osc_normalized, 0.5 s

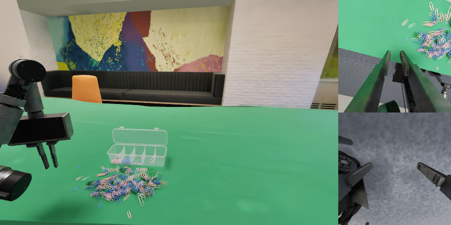R 180 -378 -498, 10 -5 -99, 5 -100 6, 92. L 539 401 139, -1 0 -100, 25 -97 0, 19. Base. Head 0 19. Camera 127 -1 467, 95 0 -33, 0 -100 0

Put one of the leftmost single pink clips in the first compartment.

[0.000, 0.000, 0.000, 0.000, 0.000, 0.000, -1.00, 0.000, 0.000, 0.000, 0.000, 0.000, 0.000, 0.59, 0.143, -0.075, 0.000, 0.000, 0.000]
